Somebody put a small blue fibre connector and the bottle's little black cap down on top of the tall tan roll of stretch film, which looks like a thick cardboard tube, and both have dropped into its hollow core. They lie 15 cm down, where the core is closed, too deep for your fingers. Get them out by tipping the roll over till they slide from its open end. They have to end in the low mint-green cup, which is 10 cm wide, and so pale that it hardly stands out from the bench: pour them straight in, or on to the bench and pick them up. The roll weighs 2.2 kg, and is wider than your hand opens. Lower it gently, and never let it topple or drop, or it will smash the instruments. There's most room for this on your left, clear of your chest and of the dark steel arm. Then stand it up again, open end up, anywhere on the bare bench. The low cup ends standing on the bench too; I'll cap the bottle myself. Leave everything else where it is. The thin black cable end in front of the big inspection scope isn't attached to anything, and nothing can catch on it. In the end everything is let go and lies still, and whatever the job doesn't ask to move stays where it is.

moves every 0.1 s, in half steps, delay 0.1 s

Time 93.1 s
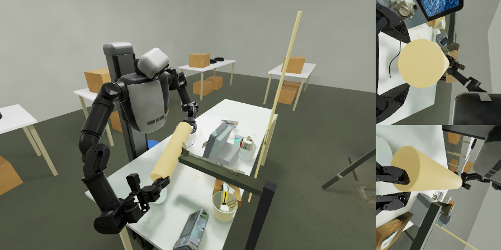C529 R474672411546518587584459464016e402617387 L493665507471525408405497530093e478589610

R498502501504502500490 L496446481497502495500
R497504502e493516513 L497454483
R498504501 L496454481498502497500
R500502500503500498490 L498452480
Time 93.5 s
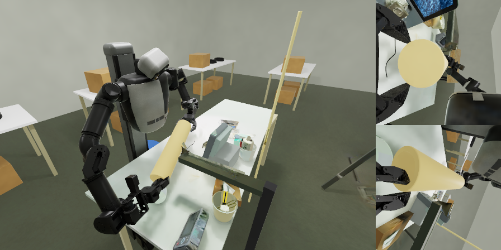C529 R474672410547516587583459463016e401618389 L493660506471528409405498530093e476583612

R500502500504502500490 L496446477498502497500
R498504501 L497448479498500497500
R498502501503500501490 L494446478498502497500
R498502501504500500490 L494446478
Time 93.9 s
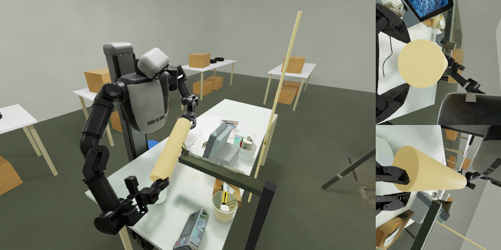C529 R474672409548514586583460461016e401620390 L492654504472532410404498529093e474577612

R498504501 L496446477498502497500
R498506501503502501490 L494454478
R498504501504502503490e495512512 L493452476495502496500
R497506502 L493452476498502497500
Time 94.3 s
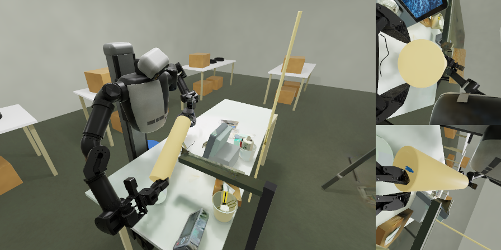C529 R473672408549513586582461459017e401621391 L492650502472535411404498529093e472572613

R498502501504500500490 L494448473
R499502503506500499490 L494448473496502497500
R499504503 L493448474498502497500
R499504503505502502490 L492448473498502497500e480482497
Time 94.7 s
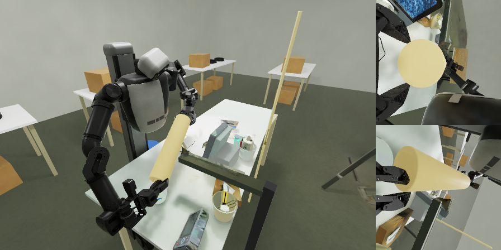C529 R473672407550510586581461457017e401623393 L491644500472539412404498529093e469568613

R499506503 L492448473496502497500
R498506505 L493454474496502497500
R500504504 L493458474
R498504505503500501490 L491460475497502499500
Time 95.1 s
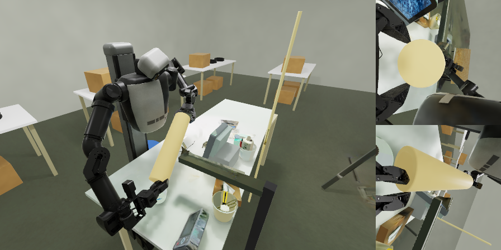C529 R473672406552509585581462455017e402624393 L491640498473542413404499529093e466565612

R498504505505500502490 L491458475
R498504505 L491460475495502498500
R499504507 L492462477496502497500
R499504507 L490464478
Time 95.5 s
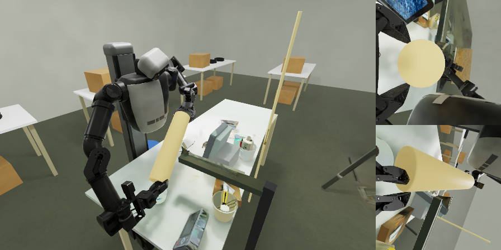C529 R473672406553507585580463453017e402624394 L490637496473544414404499529093e465563612

R499504507503498501490 L490464478495502498500
R499504507 L490466478495502498500e513484499
R499504507 L490468478495502498500e516482500
R499504507503498501490 L490468478493502499500
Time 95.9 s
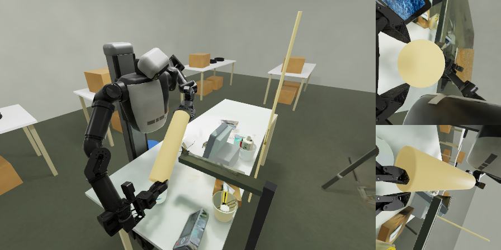C529 R473672405553507585580463453017e402625395 L490635495474546415404499529093e465560612

R498506508e500510512 L490468478494502501500
R498506508 L491468480494502501500
R499504507503500501490 L489468481495504498500
R499504507 L489470481495504498500
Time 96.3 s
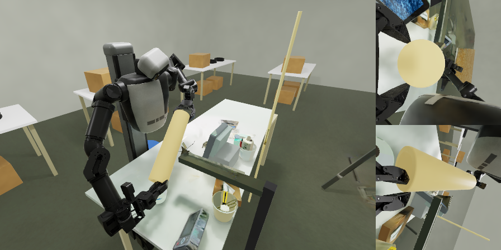C529 R473672405553506584580463452017e402625395 L490633494474547415404499529093e466559611

R498504508 L489470481493502499500e513486499
R499504507 L488470479494502501500e515484498
R499504507503498501490 L488470479494502501500
R499504507 L488470479495504498500
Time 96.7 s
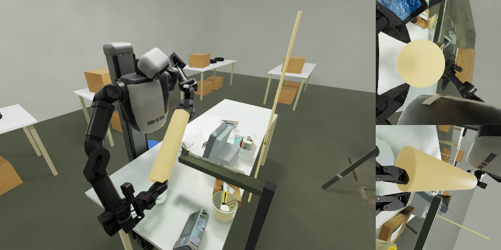C529 R473672405554505584580464451017e402625395 L490632493474547416404499529093e467557611

R499504507 L487470480495504498500
R500502509 L487472482493502499500
R499504510 L488476484494502501500e512488498
R499504510 L488478484494502501500e515490498
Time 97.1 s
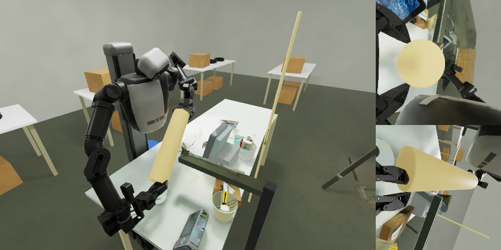C529 R473672405554505584580464451017e402625395 L490631493474548416404499529093e467556611

R500502509 L488478484493504499500
R500502509 L489478485491504500500
R500502509 L489478485491504500500
R500502509 L489478485494502501500
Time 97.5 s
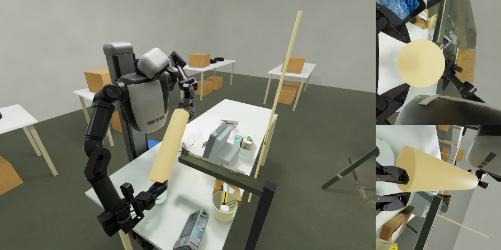C529 R473672405554505584579464451017e402625395 L490631493474548416404499529093e468555611

R500502509 L489478485494502501500
R500502509 L489480485493504499500
R500502509 L489480485493504499500
R500502509 L489480485493504499500
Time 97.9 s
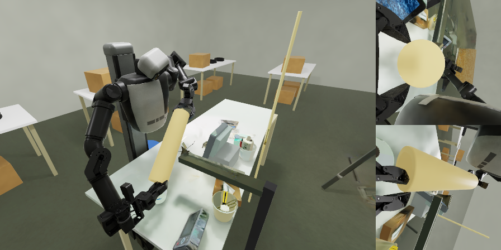C529 R473672405554505584579464451017e402625395 L490630492474548416404499529093e468554611

R500504509 L488480486494502501500
R500504509 L488480486494502501500
R500502509 L489480485493504499500
R500502509 L489480485493504499500
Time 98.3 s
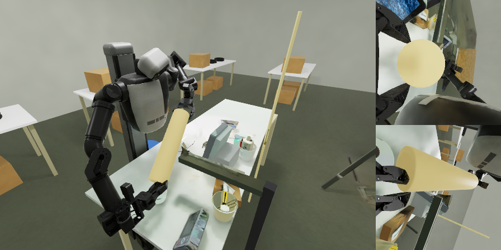C529 R473672405554505584580464451017e402625395 L490630493475548416404499529093e468554611

R500502509 L489480485493504499500
R499504510 L489480485494504501500
R500502509 L489480485494504501500
R501502511 L488480486493502499500
